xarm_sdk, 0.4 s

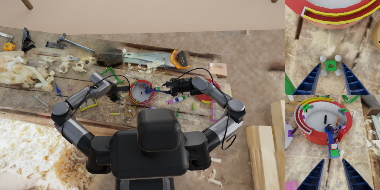R 414 -144 52, 14 71 -68, 98 -3 17, 40. L 383 181 16, 3 -26 -97, -99 -13 0, 44. Camera -14 33 1271, 30 -2 -95, -5 -100 1
right.set_servo_cartesian([413.5, -143.9, 52.1, 165.8, -45.0, 98.5])
right.set_gripper_position(334)
left.set_servo_cartesian([383.0, 181.3, 16.4, 179.9, -15.0, -82.6])
left.set_gripper_position(373)

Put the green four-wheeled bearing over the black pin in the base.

right.set_servo_cartesian([413.5, -143.8, 52.1, 165.8, -45.1, 98.6])
right.set_gripper_position(340)
left.set_servo_cartesian([383.2, 181.6, 16.2, 179.9, -15.0, -82.6])
left.set_gripper_position(0)
